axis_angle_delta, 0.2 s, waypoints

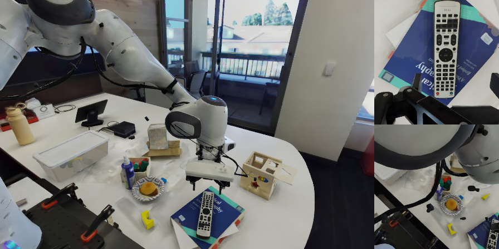R 444 -343 169, 0 0 -100, -30 95 0, 88. Camera -12 -520 669, 78 44 -43, 49 -87 0

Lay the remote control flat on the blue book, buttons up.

done
